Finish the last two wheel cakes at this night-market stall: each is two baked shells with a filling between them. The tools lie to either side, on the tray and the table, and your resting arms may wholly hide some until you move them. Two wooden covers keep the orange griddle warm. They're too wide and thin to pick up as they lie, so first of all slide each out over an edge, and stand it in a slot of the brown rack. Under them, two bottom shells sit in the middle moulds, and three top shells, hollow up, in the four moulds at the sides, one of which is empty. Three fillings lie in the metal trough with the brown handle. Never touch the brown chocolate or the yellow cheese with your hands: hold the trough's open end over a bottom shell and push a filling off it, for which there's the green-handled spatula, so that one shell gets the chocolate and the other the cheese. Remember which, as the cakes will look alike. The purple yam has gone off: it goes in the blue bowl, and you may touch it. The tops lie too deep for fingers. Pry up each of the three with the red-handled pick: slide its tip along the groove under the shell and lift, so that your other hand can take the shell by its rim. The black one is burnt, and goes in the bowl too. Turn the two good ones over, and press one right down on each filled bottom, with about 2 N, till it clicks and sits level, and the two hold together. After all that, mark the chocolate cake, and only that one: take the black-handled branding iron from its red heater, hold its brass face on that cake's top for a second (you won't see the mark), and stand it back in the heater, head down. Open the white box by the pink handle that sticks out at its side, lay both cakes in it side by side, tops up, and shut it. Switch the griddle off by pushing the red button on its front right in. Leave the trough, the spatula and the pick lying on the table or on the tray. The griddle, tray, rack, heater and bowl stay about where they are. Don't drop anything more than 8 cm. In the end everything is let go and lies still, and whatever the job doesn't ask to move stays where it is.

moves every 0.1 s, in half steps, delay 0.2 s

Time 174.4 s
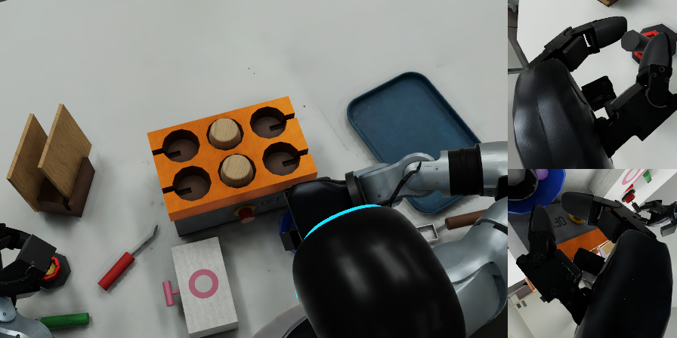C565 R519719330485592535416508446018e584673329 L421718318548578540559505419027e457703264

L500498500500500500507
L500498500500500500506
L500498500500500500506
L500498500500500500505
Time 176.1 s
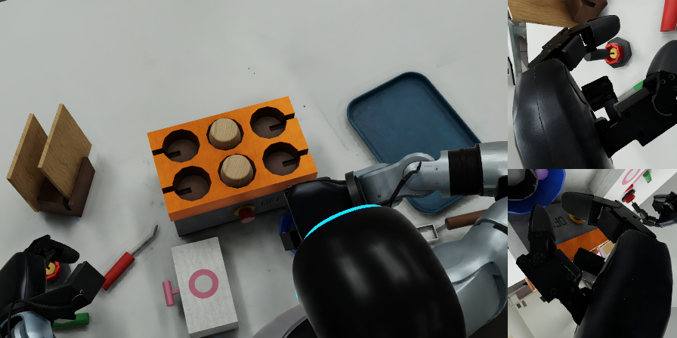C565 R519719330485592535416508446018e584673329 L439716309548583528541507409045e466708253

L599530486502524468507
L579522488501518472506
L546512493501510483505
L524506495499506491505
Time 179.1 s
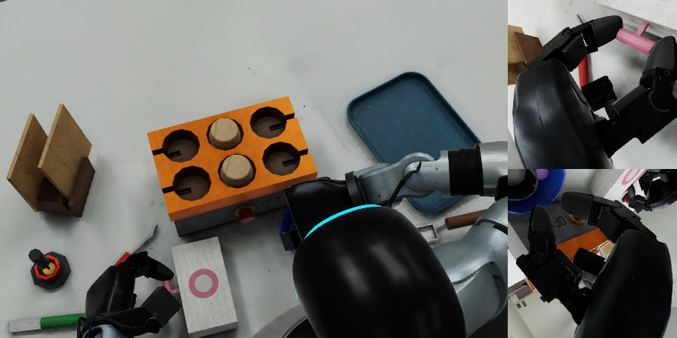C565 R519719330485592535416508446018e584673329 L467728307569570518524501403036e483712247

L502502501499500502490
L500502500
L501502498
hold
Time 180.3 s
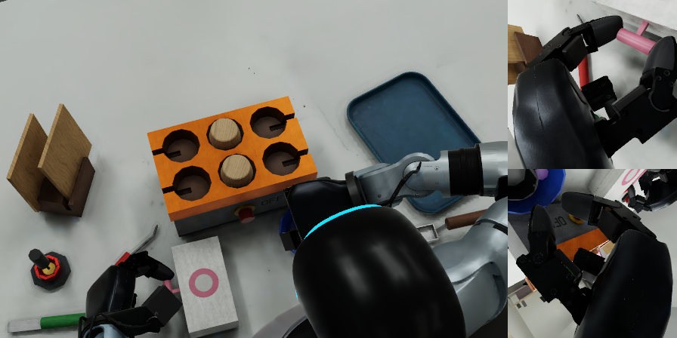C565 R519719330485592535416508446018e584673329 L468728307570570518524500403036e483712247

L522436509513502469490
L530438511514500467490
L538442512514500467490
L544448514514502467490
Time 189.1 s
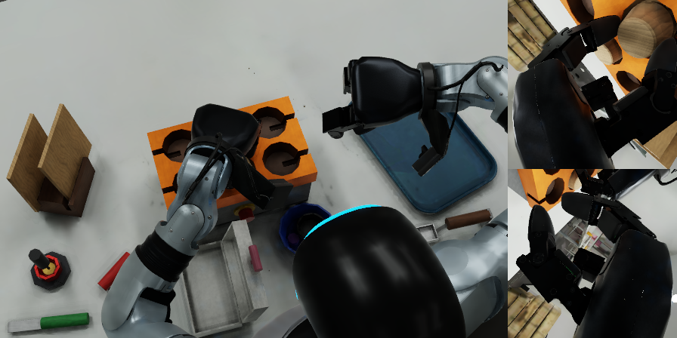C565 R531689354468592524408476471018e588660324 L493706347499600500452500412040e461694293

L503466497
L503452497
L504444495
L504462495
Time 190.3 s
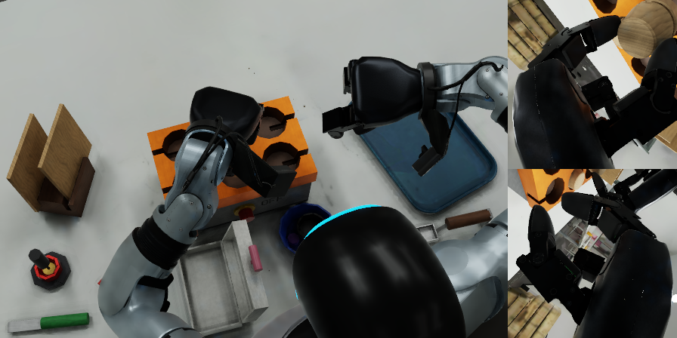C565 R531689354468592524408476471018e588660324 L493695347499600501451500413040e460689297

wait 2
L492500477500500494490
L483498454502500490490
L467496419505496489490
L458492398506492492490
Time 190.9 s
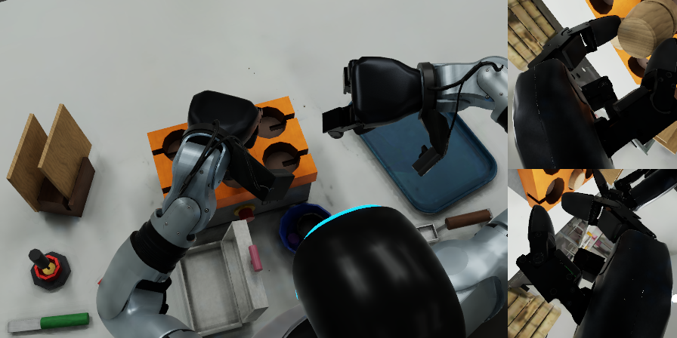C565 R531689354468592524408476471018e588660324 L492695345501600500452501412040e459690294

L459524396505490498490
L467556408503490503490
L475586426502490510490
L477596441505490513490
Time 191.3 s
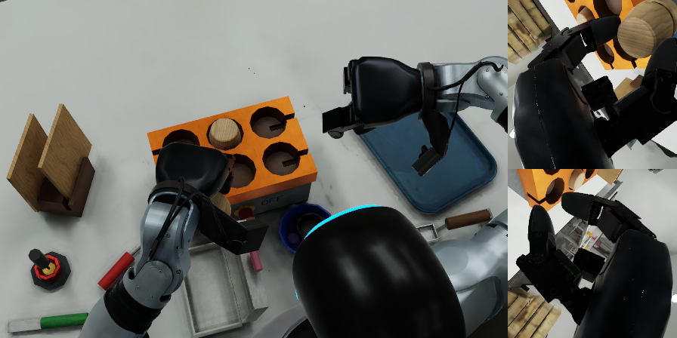C565 R531689354468592524408476471018e588660324 L484700327505600499458502409040e454696277

L483582458505494513490
L489566469504498510490
L495534487503500508490
L499518493
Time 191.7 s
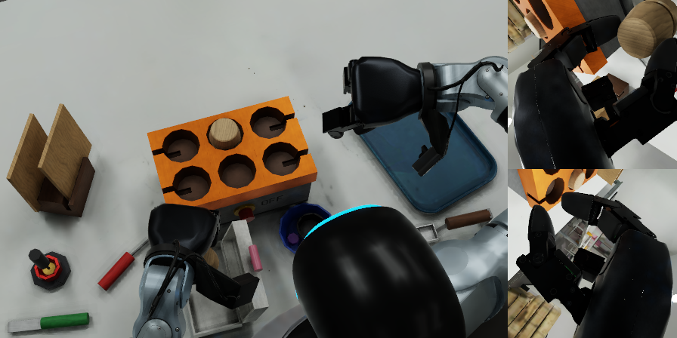C565 R531689354468592524408476471018e588660324 L480716316501600499464499407040e456700256

L501506498
L503506497
L503506497
L503506497
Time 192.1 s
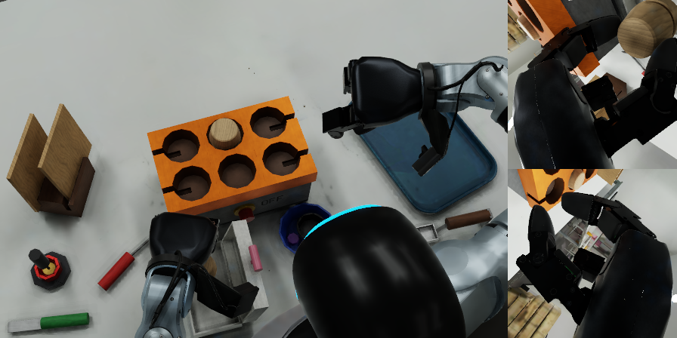C565 R531689354468592524408476471018e588660324 L479718315498600500464499407040e457700253

L501504498
hold
hold
hold
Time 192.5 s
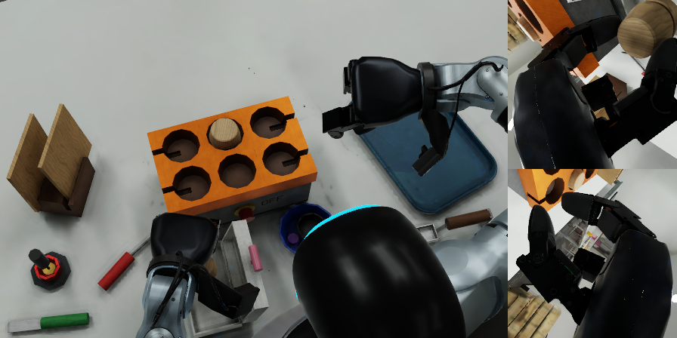C565 R531689354468592524408476471018e588660324 L479719315498600500464499407040e457700253

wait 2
L502504501504500502490
L502510501507500505490
L501522503508500508490
L500530504509500508490
L498526504507502505490
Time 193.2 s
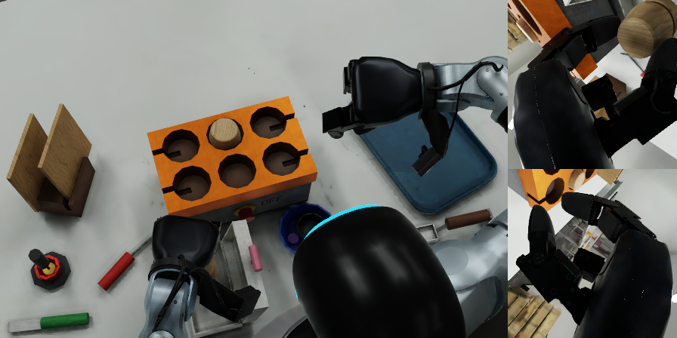C565 R531689354468592524408476471018e588660324 L480720314497600502464500407040e458700251

L499522502
L501520503
L500520500
L502514501
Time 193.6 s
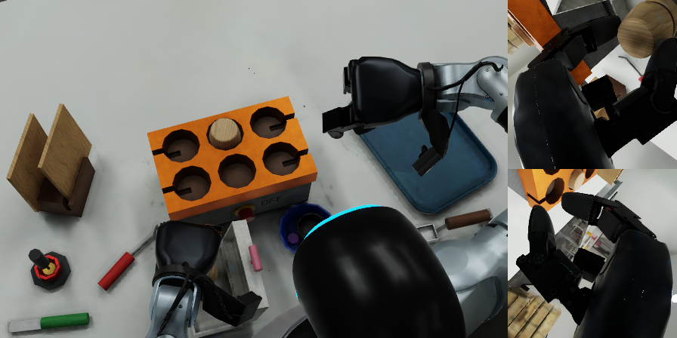C565 R531689354468592524408476471018e588660324 L479725315494600505464502407040e459701250

L502514501e513510495
L502514501e513510495
L498516499
L497510501
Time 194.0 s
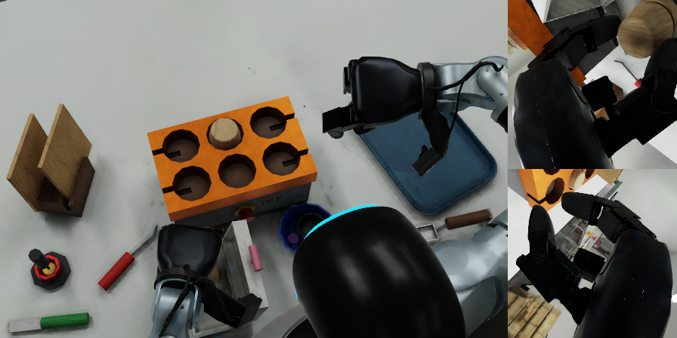C565 R531689354468592524408476471018e588660324 L480728315495600505464502407040e461702249

L500504500
hold
L501502498499500502514
L501500498
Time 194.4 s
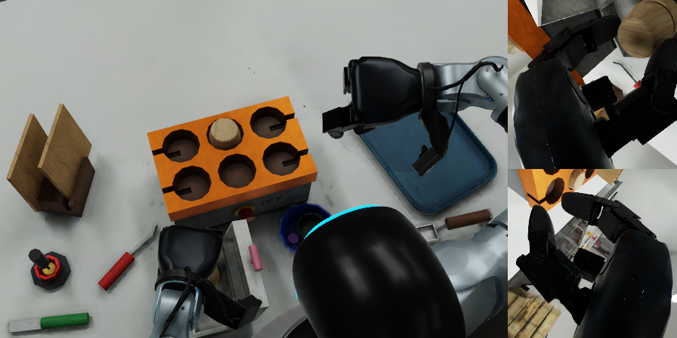C565 R531689354468592524408476471018e588660324 L480729315494600506463503407040e462702248

L501500498497498501511
L501498498498498499509
L502496501500500500508
L502496501502500501507
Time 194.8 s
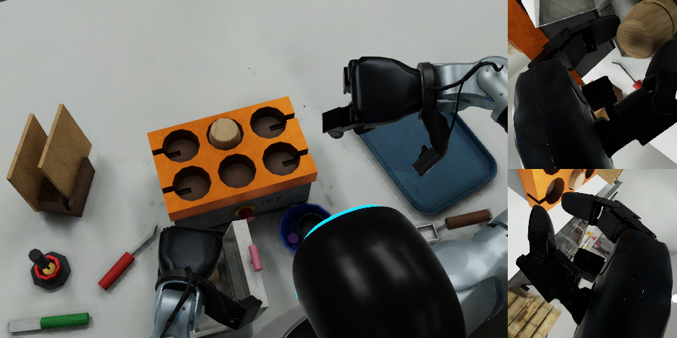C565 R531689354468592524408476471018e588660324 L479729315493600505464502407043e462703248

L502496501502500501506
L502494501503500499506
L502496501501502498506
L502498501501502498505
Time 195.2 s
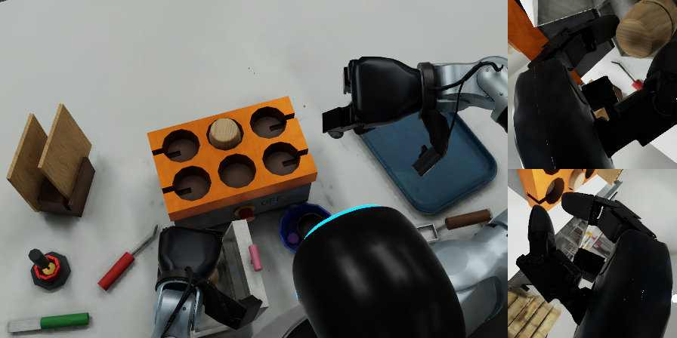C565 R531689354468592524408476471018e588660324 L479729315493600505464502407045e462703248

L500498500500500500505
L501498503500500500505
L499498502500500500505
L500500500500500500505
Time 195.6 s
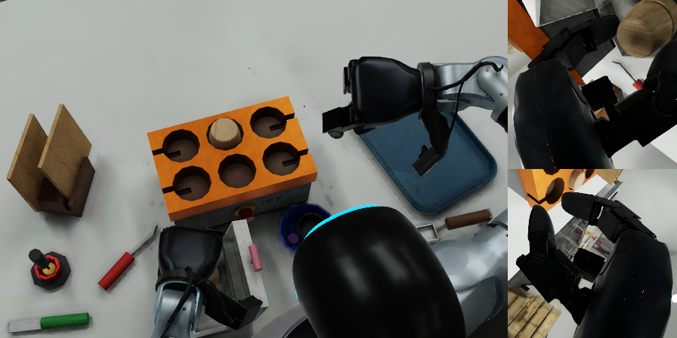C565 R531689354468592524408476471018e588660324 L479729315493600505464502407046e462703248

L500500500500500500505
L500500500500500500505
L501482498500500500505
L501464498500500500505
L503428499501500498505
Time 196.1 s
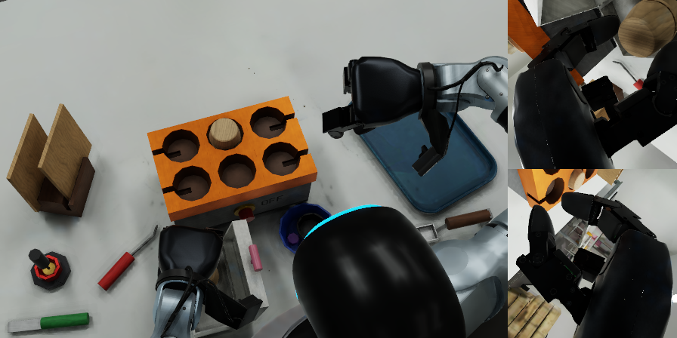C565 R531689354468592524408476471018e588660324 L480729315493600505464502407046e461702249

L504404502501500498505
L518386525499502497506
L530384547495504496506
L529422580482516486510
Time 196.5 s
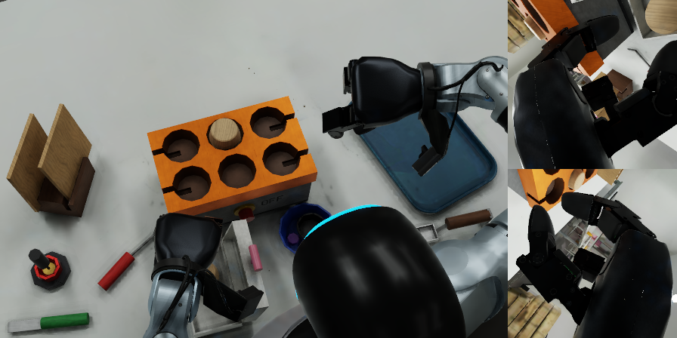C565 R531689354468592524408476471018e588660324 L480715316493600506463503407046e459701255

L521466600466526477509e504466639
L511498618460518472510e518462616
L510498626467510471509
L506496629479490474508
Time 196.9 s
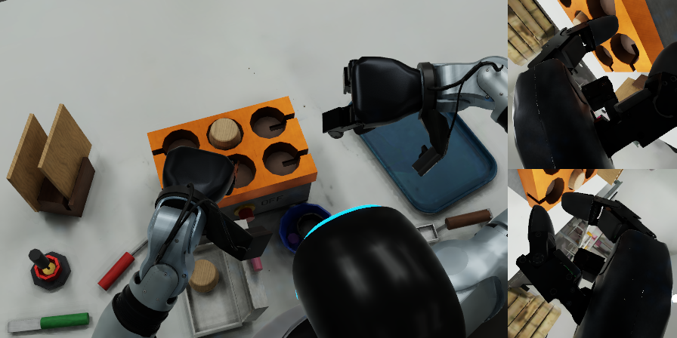C565 R531689354468592524408476471018e588660324 L486700332501600499453500412049e457697281

L508496629488476473507
L502496607496468479506
L497498585500468485506
L493496547502480494505
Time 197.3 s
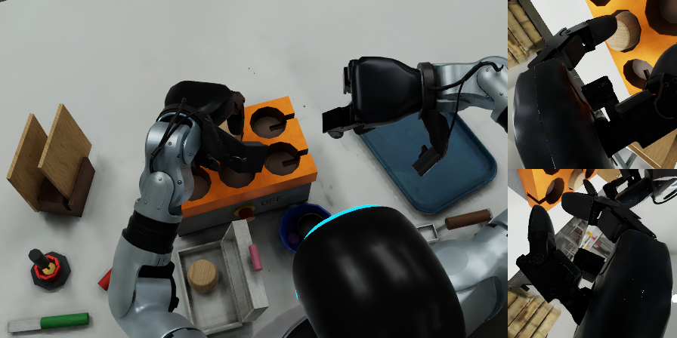C565 R531689354468592524408476471018e588660324 L489699354519598489456498410052e463691298

L494494524504490500505
L495492511504496502505
L497490507503498503505
L498490506503498503505
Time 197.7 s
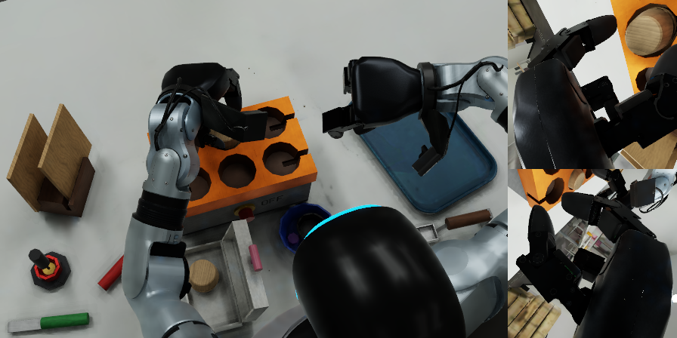C565 R531689354468592524408476471018e588660324 L489700362526596491466500406053e467688302

L500488506503498503505
L500490504504500502505
L501494503502500501505
L499498502500500500505
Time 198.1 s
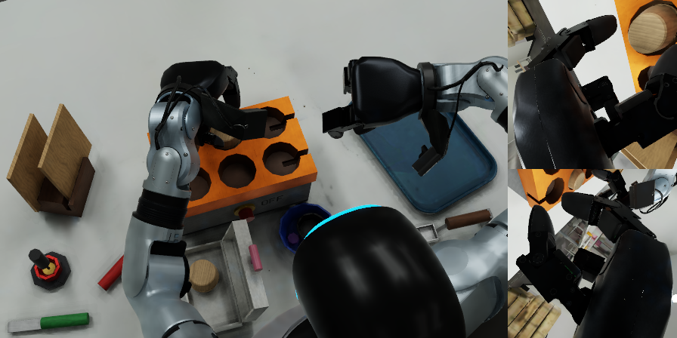C565 R531689354468592524408476471018e588660324 L488699362525596492467500405053e467688302

L499498502500500500505
L500500500500500500505
L500500500500500500505
L500500500500500500505
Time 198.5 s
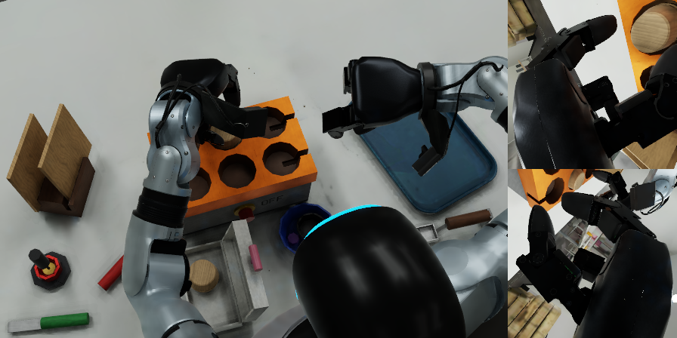C565 R531689354468592524408476471019e588660324 L488699363525597492467501405053e467687303

L500510500500500500505
L500520500500500500505
L499532502
L497540501
L500538500499500502493
L500534500499500502493
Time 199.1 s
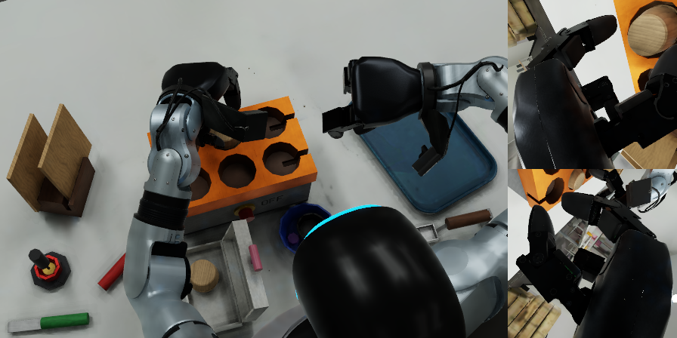C565 R531689354468592524408476471019e588660324 L488702363525597493467501406053e467689302

L500520500499500502492
L498510499498500499493
L499504497498500499479
L501500498498500499481
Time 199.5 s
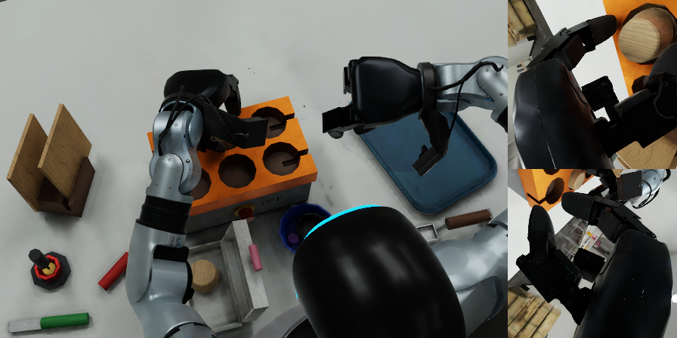C565 R531689354468592524408476471019e588660324 L488706363524597493467501406050e468690301

L501498498500500500488
L501498498500500500490
L502494496500500500490
L502490494500500500490
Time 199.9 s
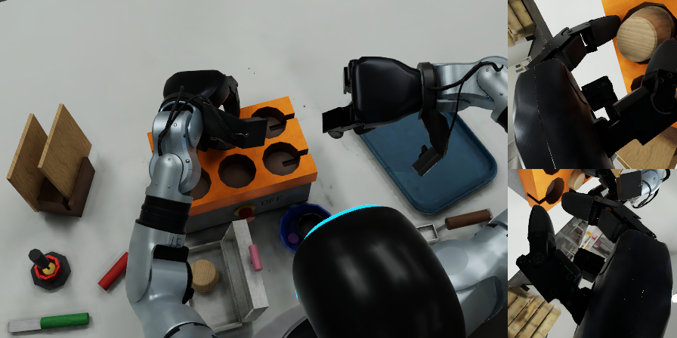C565 R531689354468592524408476471019e588660324 L488706363524597492467500406041e468690301

L502476496
L501466498
L500450500
L498442499
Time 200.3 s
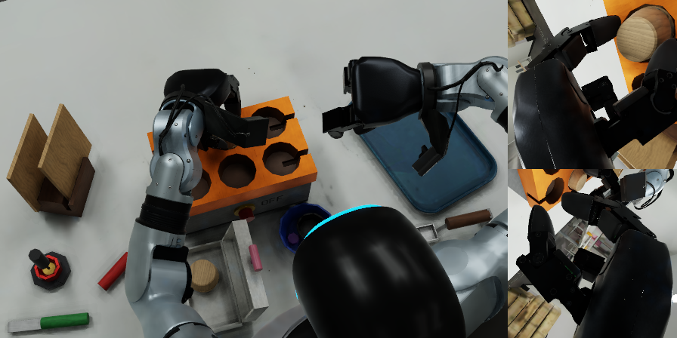C565 R531689354468592524408476471019e588660324 L489703362524597492467500406041e467690302

L499460497
L502482496
L502496496
hold
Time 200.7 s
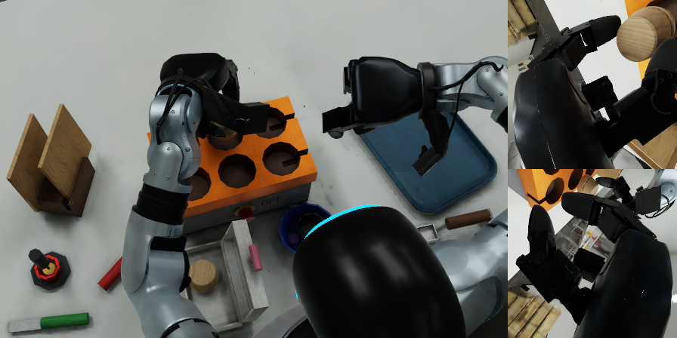C565 R531689354468592524408476471019e588660324 L488695363523597493467501405041e467686304

hold
hold
hold
hold
